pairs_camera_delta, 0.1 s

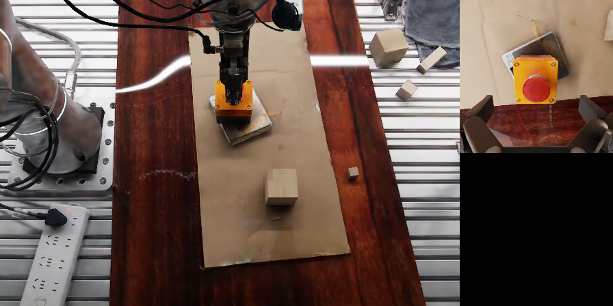R 8 -140 803, 1 37 93, -1 93 -37, 96. Camera 843, 0 -37 -93

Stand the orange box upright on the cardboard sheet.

position x=-1 y=+4 z=+9 rotation rx=-0.1 ry=-0.3 rz=+0.0 grip=+1
